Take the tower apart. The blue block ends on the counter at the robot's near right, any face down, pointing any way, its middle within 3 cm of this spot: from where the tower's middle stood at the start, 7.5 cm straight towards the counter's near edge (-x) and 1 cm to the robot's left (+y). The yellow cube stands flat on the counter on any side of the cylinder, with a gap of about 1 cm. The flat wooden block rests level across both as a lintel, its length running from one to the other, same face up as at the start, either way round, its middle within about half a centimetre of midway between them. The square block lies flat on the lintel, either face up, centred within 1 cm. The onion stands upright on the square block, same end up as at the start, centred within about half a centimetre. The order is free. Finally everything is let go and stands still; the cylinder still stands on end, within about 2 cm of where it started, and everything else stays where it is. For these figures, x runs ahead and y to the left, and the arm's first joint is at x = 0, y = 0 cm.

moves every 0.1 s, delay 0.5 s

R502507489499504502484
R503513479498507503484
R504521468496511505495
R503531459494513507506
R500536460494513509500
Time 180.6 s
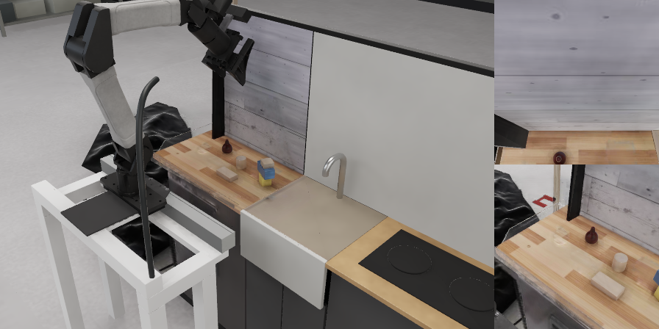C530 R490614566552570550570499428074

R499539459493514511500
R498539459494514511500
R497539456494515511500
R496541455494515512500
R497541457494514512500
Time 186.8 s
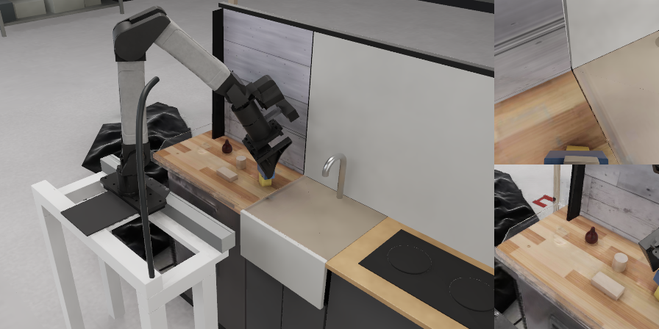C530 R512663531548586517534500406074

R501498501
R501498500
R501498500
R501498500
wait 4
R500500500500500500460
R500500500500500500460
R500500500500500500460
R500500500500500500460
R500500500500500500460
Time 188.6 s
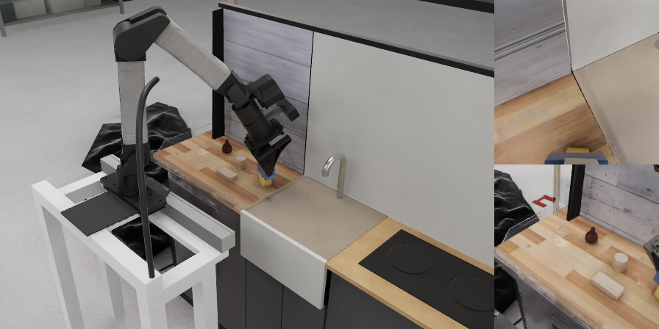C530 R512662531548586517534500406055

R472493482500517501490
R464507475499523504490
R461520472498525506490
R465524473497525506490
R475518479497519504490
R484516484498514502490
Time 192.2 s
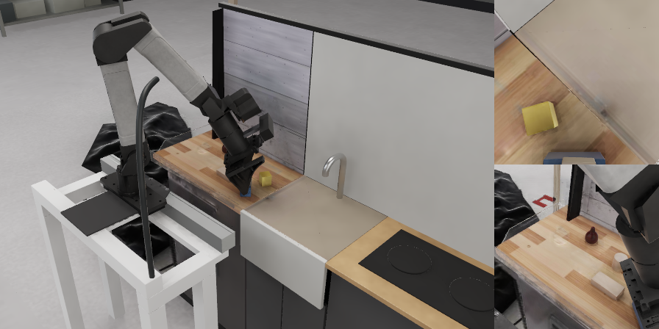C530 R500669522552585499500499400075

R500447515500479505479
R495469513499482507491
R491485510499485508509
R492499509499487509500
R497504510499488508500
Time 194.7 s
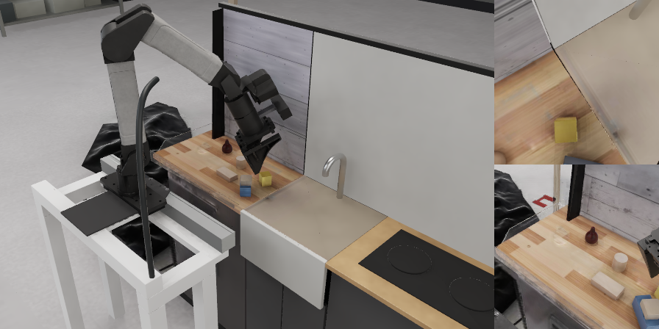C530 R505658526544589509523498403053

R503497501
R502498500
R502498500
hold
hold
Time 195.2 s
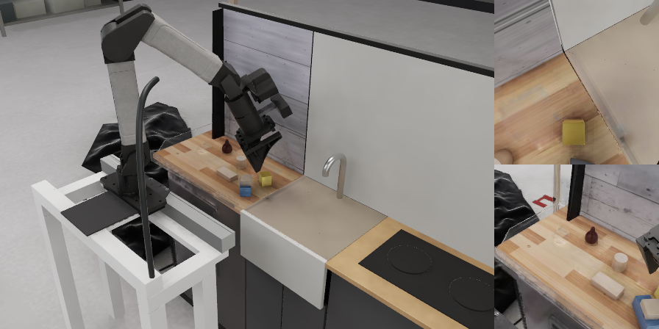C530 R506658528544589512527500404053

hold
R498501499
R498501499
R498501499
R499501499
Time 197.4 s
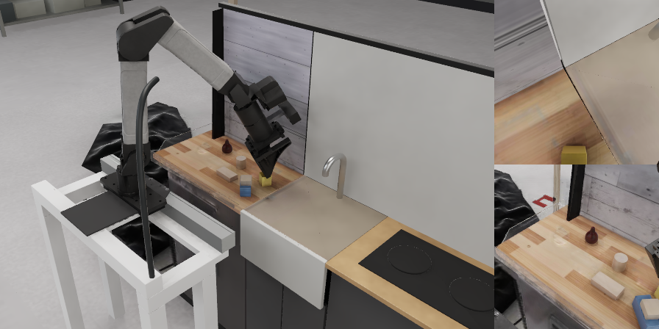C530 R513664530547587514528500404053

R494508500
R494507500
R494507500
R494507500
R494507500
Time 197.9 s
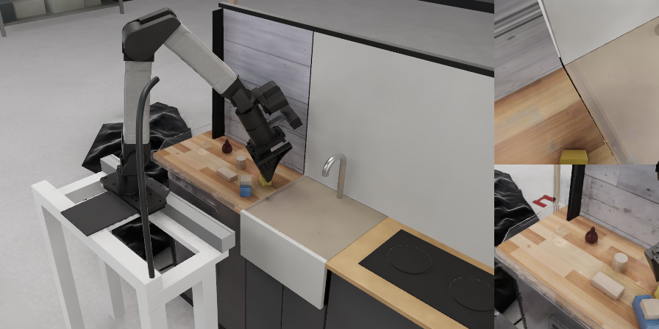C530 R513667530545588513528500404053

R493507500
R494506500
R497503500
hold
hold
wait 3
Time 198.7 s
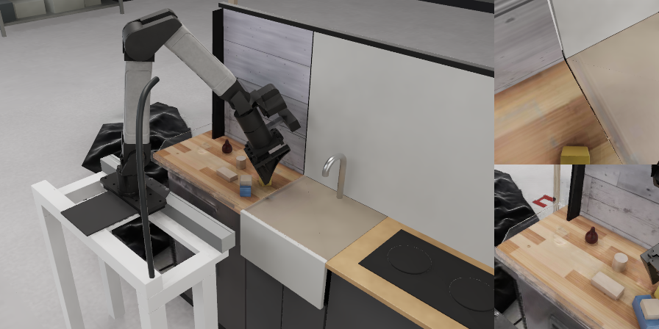C530 R511669530544589513530500405053

R500500500500500500460
R500500500500500500460
R500500500500500500460
R500500500500500500476
R500500500500500500477
R499500500500500500477
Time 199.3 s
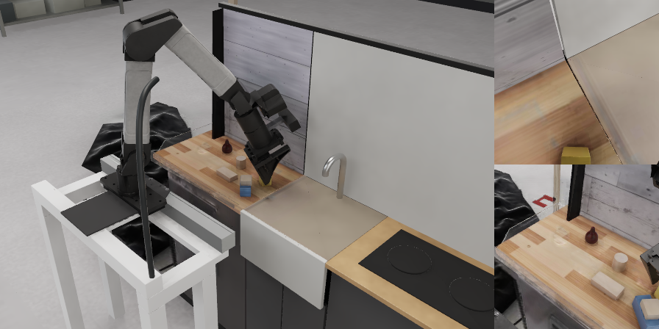C530 R511669531544589514530500405040

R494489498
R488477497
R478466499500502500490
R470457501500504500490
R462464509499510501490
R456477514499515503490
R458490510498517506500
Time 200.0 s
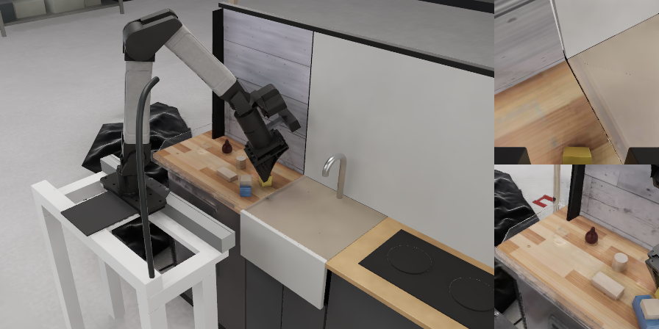C530 R511668530544589514530500405024

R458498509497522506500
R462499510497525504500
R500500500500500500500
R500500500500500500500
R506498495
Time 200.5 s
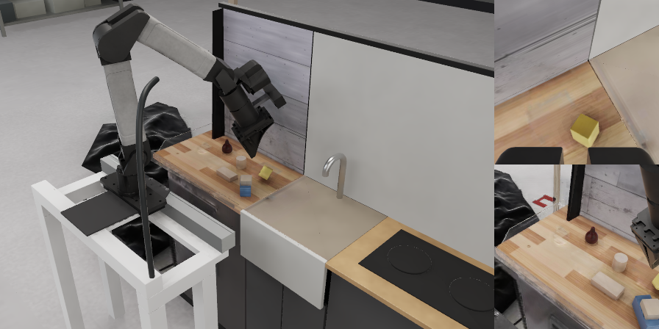C530 R500656539547587516529502404000

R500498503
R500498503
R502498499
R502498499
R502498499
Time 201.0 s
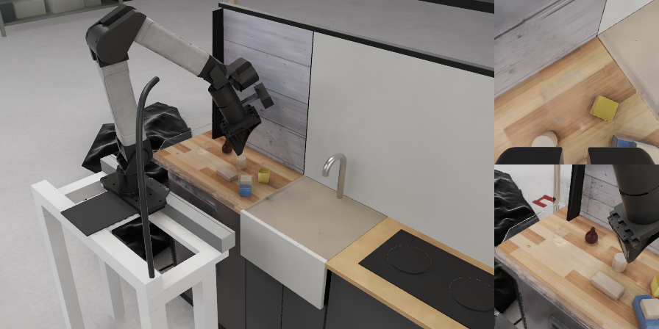C530 R495657541544589512522502402000

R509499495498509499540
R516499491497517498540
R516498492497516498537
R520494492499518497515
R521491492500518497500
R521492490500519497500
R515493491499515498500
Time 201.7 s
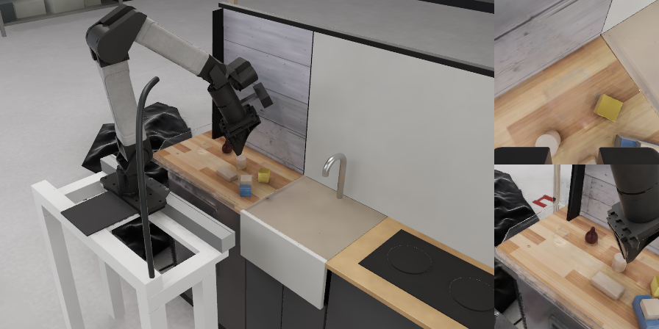C530 R495658541544589509519501402030

R512494491499513499500
R511494492499513499500
R512494491499513500500
R511495490498514500500
R511495489498514500500
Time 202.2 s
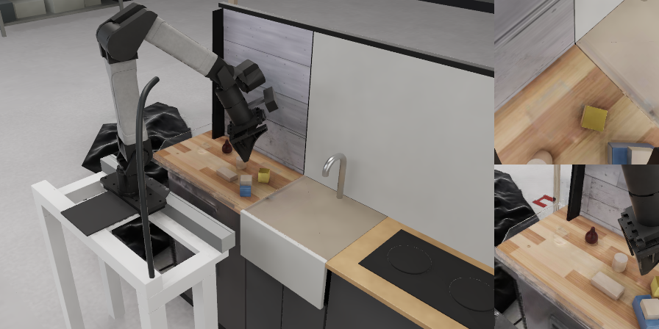C530 R500658540547588500501500400045

R507495490498511500500
R505495491498508501500
R503495493498505501500
R502495494498504501500
R502495494498504501500
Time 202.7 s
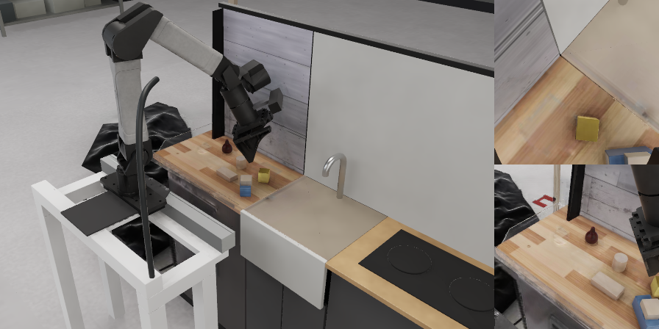C530 R504658539547588495489500401045

R502495494498503501500
R502496495499503500500
R500498496
R499500498
hold
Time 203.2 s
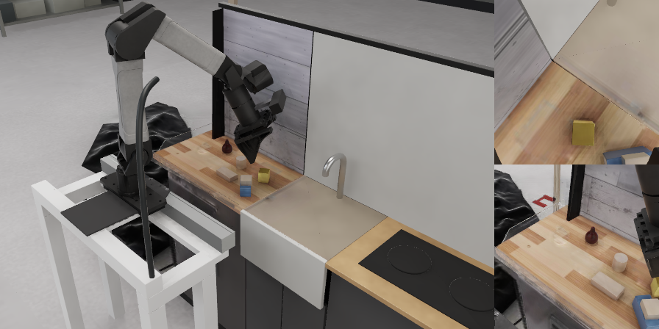C530 R505658538547588492484500401045

hold
hold
hold
R507505500
R513510500501499499500
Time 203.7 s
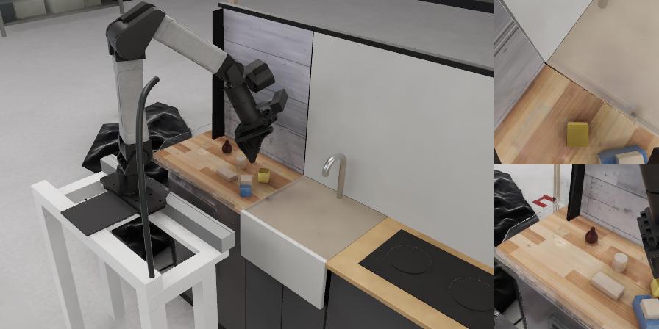C530 R505657537546588490481498402045

R516515500
R518516501502499498500
R516508505503497497500
R516507506503497496500
R515507507503496496500
R514507507503496497500
R512508506503496497500
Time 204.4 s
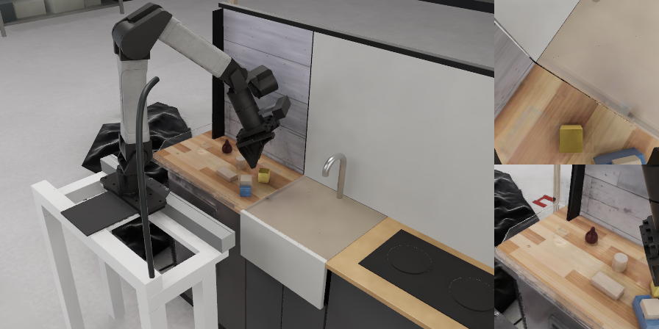C530 R507662535543589487478496402045

R511508506503496497500
R510508507503496497500
R507509507503496498500
R505510506502496499500
R503509505502496500500
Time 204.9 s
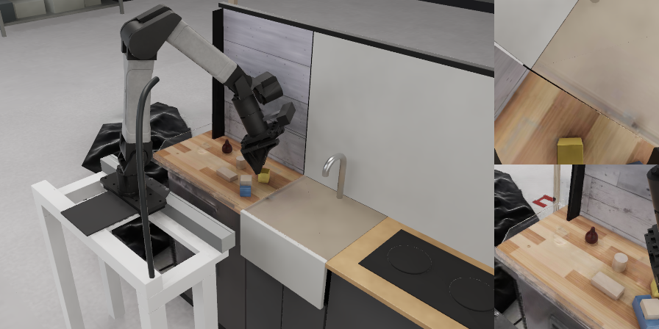C530 R509665534543589486477496403045

R502508504502496500500
R502506504502496500500
R502505505502496499500
R502505505502495499500
R502505505502495499500
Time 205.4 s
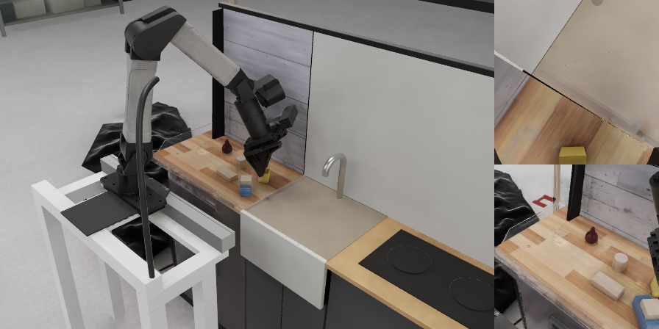C530 R511667534544589487477497403045

R502505505502496499500
R500505505502496500500
R497505503502497501500
R496505501
R496504500
R498501500
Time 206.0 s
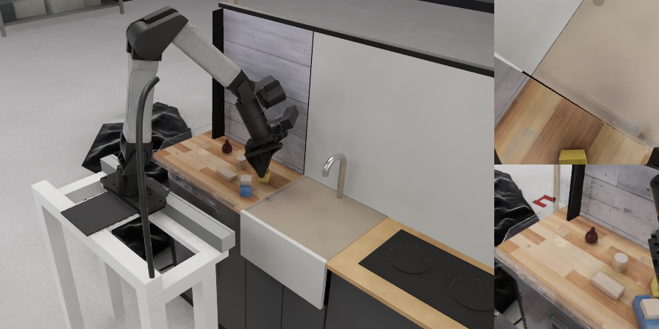C530 R512667535546588488479498402045

hold
hold
hold
R500500499499501500460
R500500499499501500460
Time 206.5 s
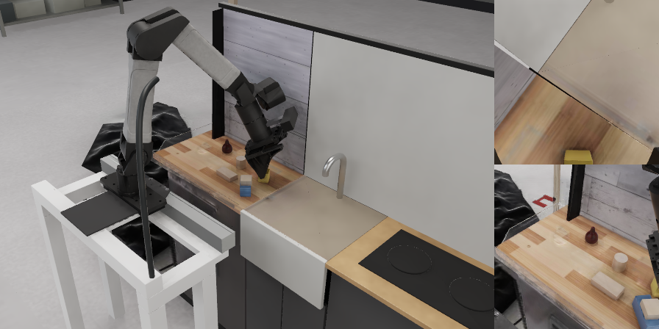C530 R512668536545589491481499402045

R500500499500501500469
R499500499499501500477
R499500499499501500477
R500500499499501500477
R494491500
R490482500
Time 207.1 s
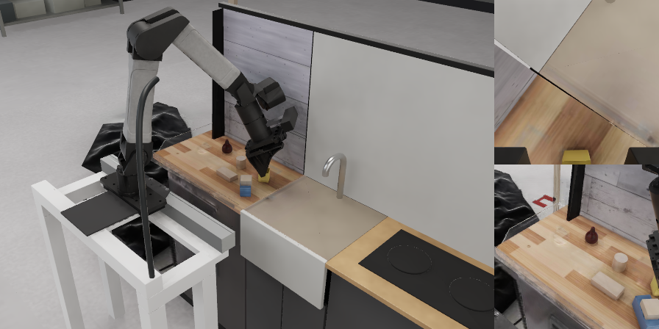C530 R512668536545589491482499402024

R481470503
R473458505
R468456514500503498490
R465462518500505498490
R473475512499506499490
R472484512499507500490
R471487515499509499490
R472487518500508497490
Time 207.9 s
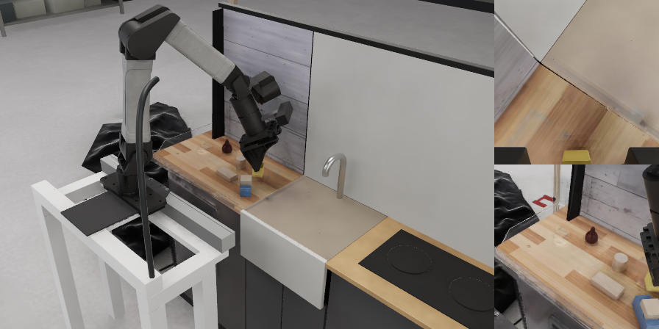C530 R505661538545589491482499402024

R470488522500508497490
R472490519500510497490
R473492517500510497490
R482491511500509497490
R487492509500509497490
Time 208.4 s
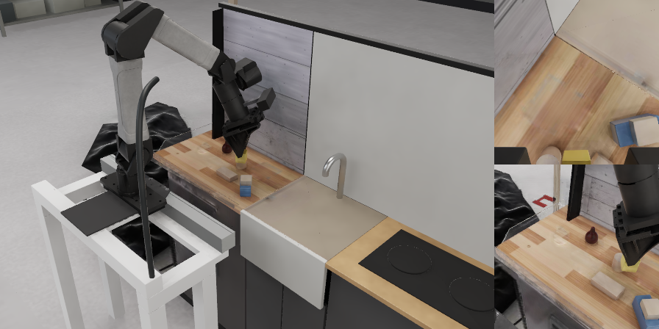C530 R493658546543590488480497402024

R490493508500508497490
R490494510500506497490
R492494511500505497490
R494494509500505497490
R496493509500504497490
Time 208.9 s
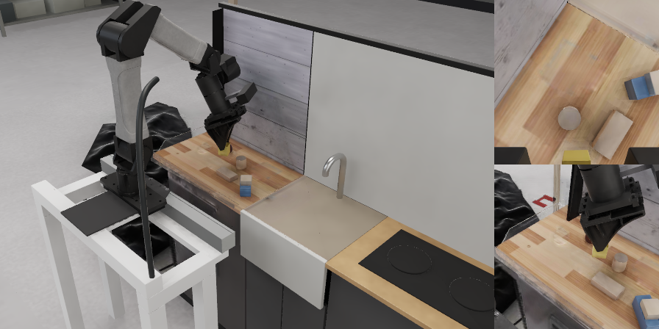C530 R483658553543589485473497404024

R497492509501504497490
R498492510501503497490
R498492509501503498490
R499492508500503498490
R501491506500502498490
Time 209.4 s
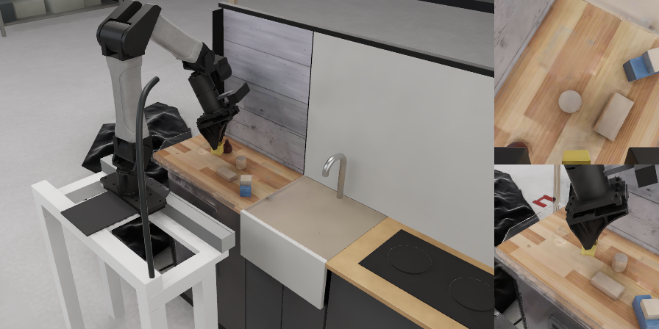C530 R478659556542589483469496405024

R502491505500502497490
R502491504500501497490
R503491504
R503491504
R503492503
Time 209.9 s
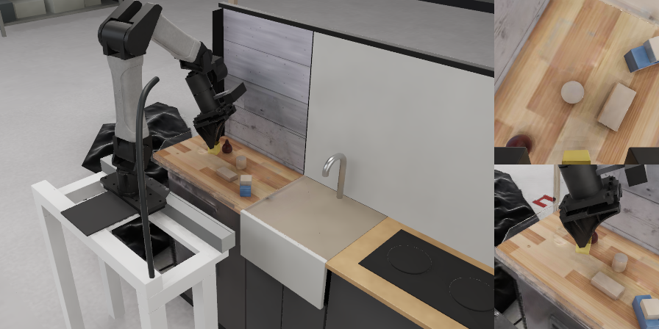C530 R477660558542589482467497406024

R501495502
R500497500
hold
hold
hold
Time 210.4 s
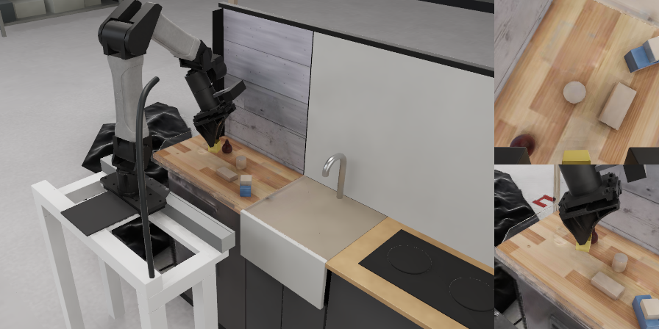C530 R477658559544588482466498406024

hold
R507505499
R512511497
R517517496
R519521495
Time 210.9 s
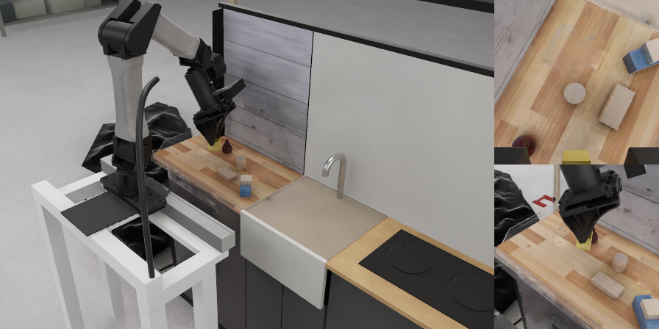C530 R477658558544588481466497406024

R515522495
R511521495
R508520495500497501490
R507519495
R506518495
R504517496500497501490
R503517496500497502490
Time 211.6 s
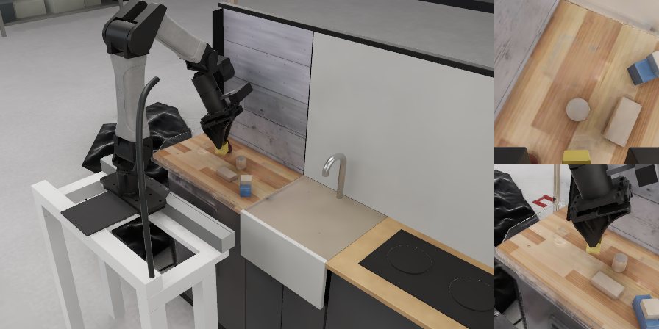C530 R483661558545587481464498407024

R503517495500497502490
R502516494500498502490
R500515495
R498514496499498502490
R498513496499498503490
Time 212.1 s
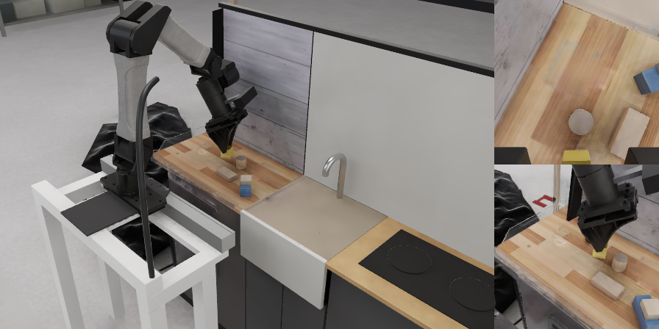C530 R486663557546587482465499406024

R497513496499498503490
R497512496500498502490
R497510497
R498507498
R499503502
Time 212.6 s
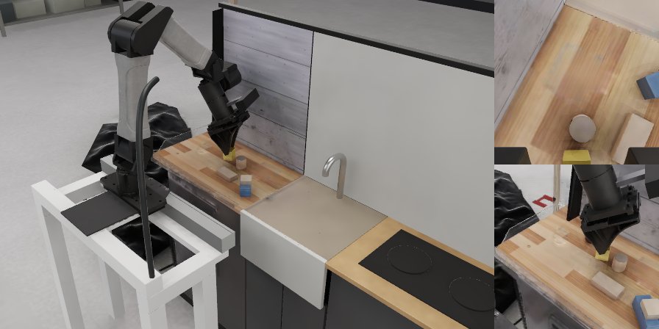C530 R487664557546587482465499406024

R500501503
hold
hold
R498500499
R499500498
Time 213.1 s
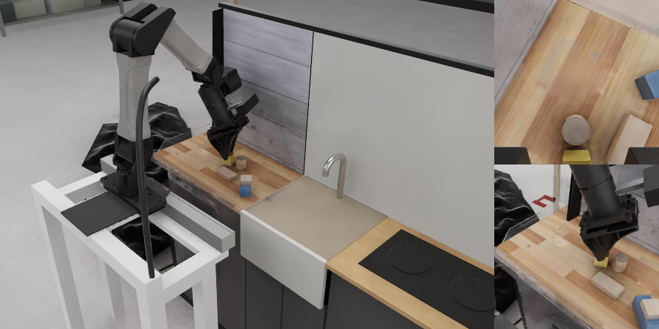C530 R487667555545587482466498406024

R499500498
hold
hold
R500497499
R500494499
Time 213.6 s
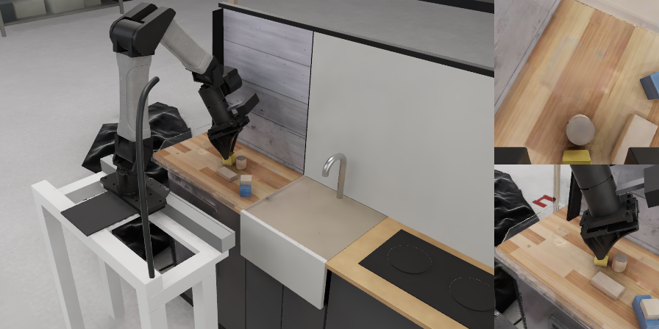C530 R487667556545588483467499406024

R500491498
R501488496
R501491497
R500495498
R500496500
R500498500
R500500500
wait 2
R502498502
R502498502
R502498502
R501498502
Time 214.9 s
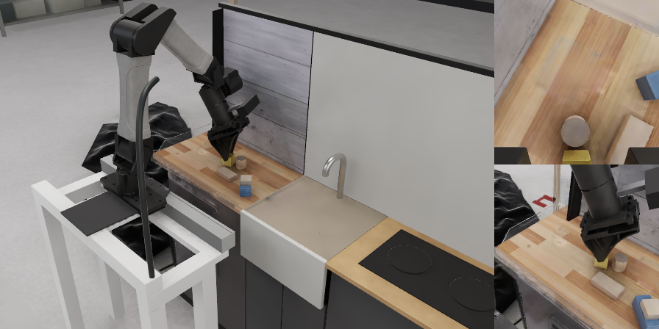C530 R487668555544588482466497406024

R501498501
hold
hold
hold
hold
hold
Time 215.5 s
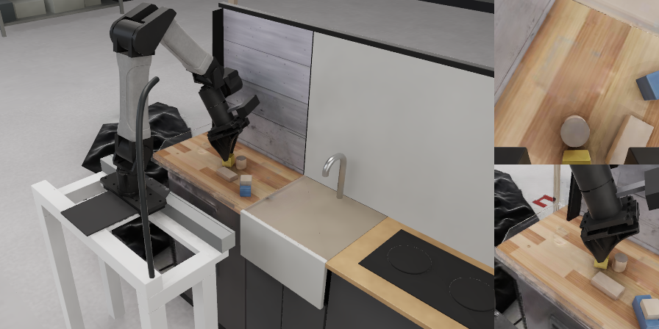C530 R487668555545588482466498406024

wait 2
R500499501500500500532
R500498501500500500532
R500498501500500500530
R500498501500500500509
R492492501
R484485502
R477480495500504500500
R470479488499508501500
R472483475497516503490
R475489464496522504491
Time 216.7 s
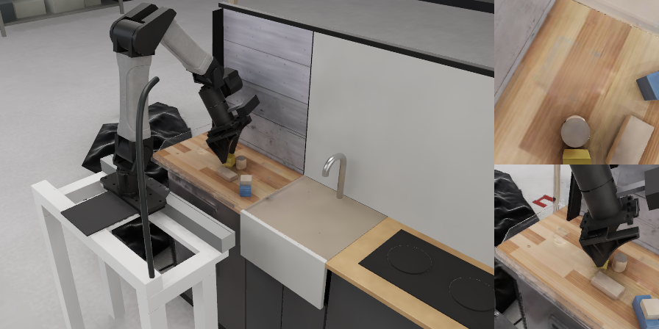C530 R487668555545588482466498406055

R480494458495525505500
R484496458495526505500
R489498466495521504500
R492500471496519503500
R493502475496517503500
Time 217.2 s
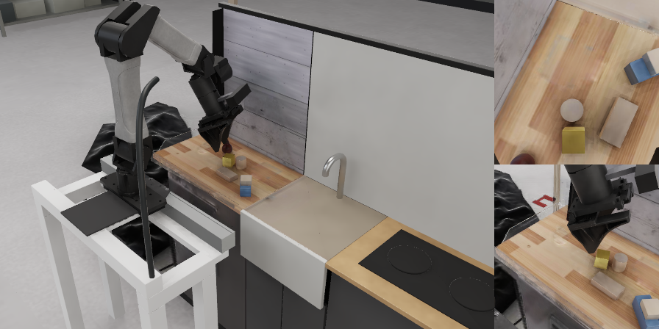C530 R480658554545588483459504409044

R495502475497517503500
R494502480497513503500
R495503483497510502500
R496504485497509502500
R496504486497509502500
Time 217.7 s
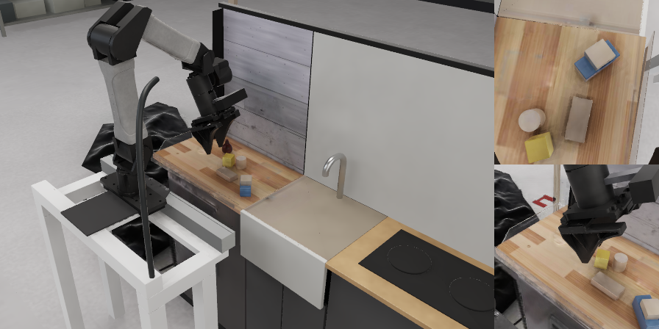C530 R479657545537589473439501421047

R497506488498508502500
R498508490497506503500
R498509491497505503500
R498508493497504503500
R497508494497503503500
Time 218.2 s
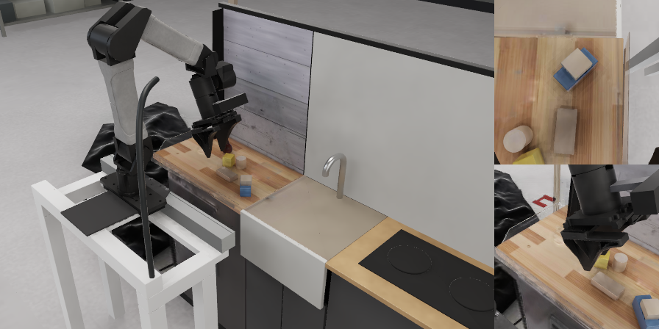C530 R480657540533589469430501429047

R496508495497503503500
R496508495497503503500
R496508496497503503500
R496508496497503503500
R496507496498502502500
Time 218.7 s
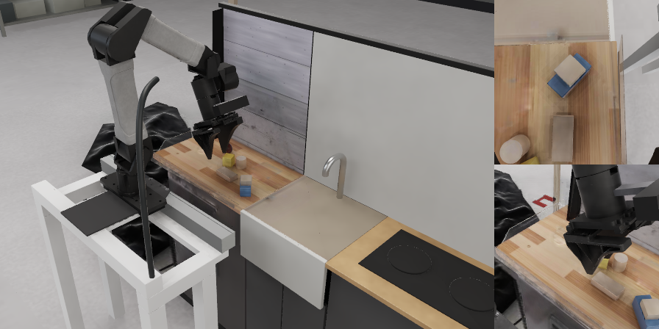C530 R480657539532589468427501431047

R497504496
R498502497
hold
hold
hold
R508507502501499501500
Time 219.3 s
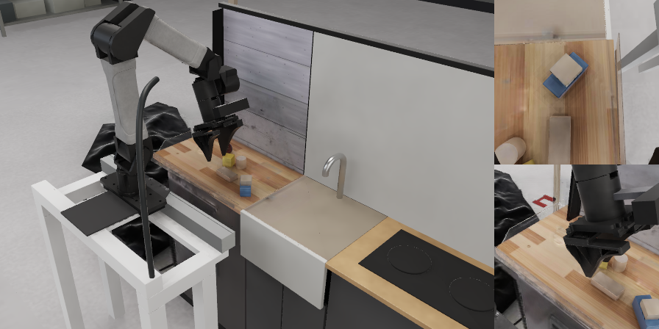C530 R480659538530589465426498433047

R515513505503499501500
R516513507503498500500
R518513510505497499500
R518512510505496499500
R516511509505496499500
R514511508504496499500
R512509508504496499500
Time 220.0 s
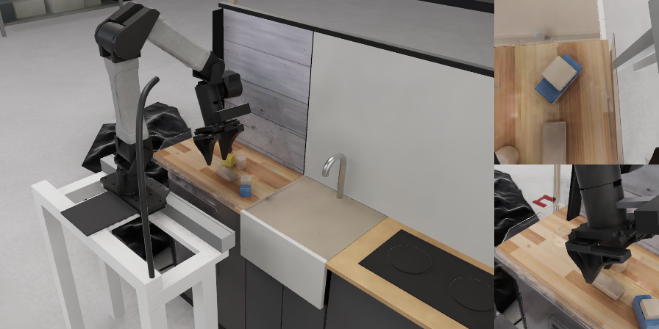C530 R481662537526589463424495435047

R511509506503496499500
R509508505503497499500
R507507505502497499500
R506508505502497499500
R505507505502497499500
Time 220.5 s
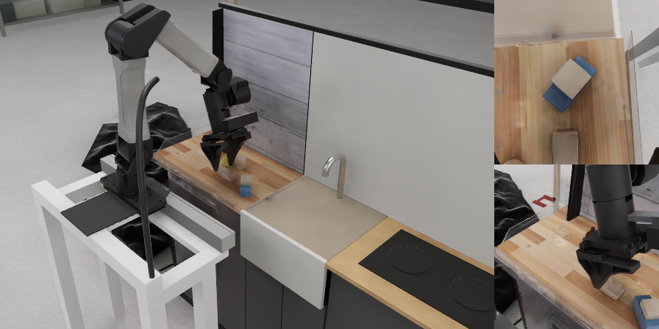C530 R485666538525591466424497435047

R504507505502497499500
R504505505501497499500
R504504505501497499500
R504502505501497499500
R505501505502497499500
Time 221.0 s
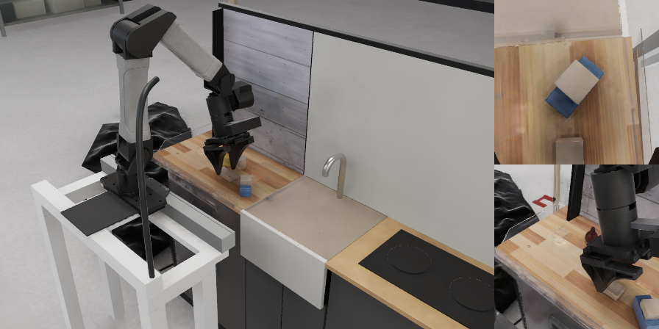C530 R486669537525591466424497436047

R505501505502497499500
R504501505502497499500
R504501504501497499500
R503501503
R501501502
